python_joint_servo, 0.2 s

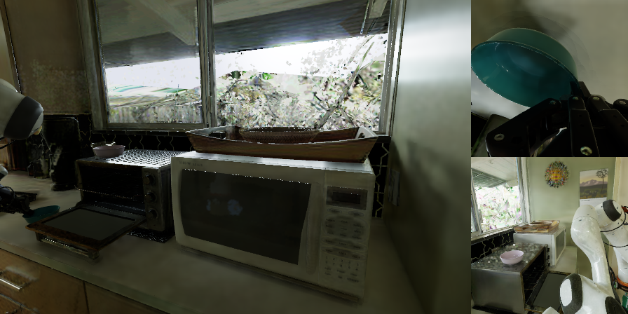R joints 19 36 54 -110 -85 118 85, 375 569 48, 63 3 -78, -42 85 -31, 4. Camera 33 -579 428, 85 48 -19, 49 -87 -2
arm.servo_j([0.330, 0.629, 0.940, -1.919, -1.478, 2.060, 1.487])
arm.gripper.move(0.004)

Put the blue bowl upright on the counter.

arm.servo_j([0.342, 0.664, 0.917, -1.879, -1.537, 2.100, 1.541])
arm.gripper.move(0.000)
